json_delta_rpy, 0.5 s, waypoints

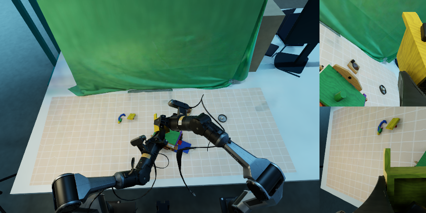R 312 27 266, 40 62 -68, 13 -77 -62, 61. L 281 34 243, 91 -40 -13, -17 -63 76, 15. Camera -112 33 1027, 56 0 -83, -2 -100 -2

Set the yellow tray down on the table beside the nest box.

{"right": {"position": {"x": 15.1, "y": -6.3, "z": -0.8}, "rotation": {"roll": -4.6, "pitch": -2.7, "yaw": 4.1}, "grip": 0.20}, "left": {"position": {"x": -29.4, "y": -6.8, "z": 34.4}, "rotation": {"roll": 0.5, "pitch": 0.2, "yaw": -9.4}, "grip": 0.16}}
